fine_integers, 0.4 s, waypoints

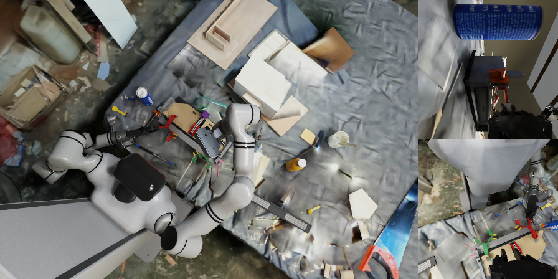R 308 -81 285, -27 23 -93, 32 94 13, 24. L 240 148 96, 79 -62 0, -1 0 100, 14. Camera 179 -200 1321, 14 11 -98, 63 -78 0
30769,-8053,28461,-4285,-27850,-2668,2395,24036,14774,9598,14489,7039,7101,1398

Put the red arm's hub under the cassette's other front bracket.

30766,-8065,28456,-4250,-27859,-2670,2355,23986,15013,9212,14482,7063,7132,0
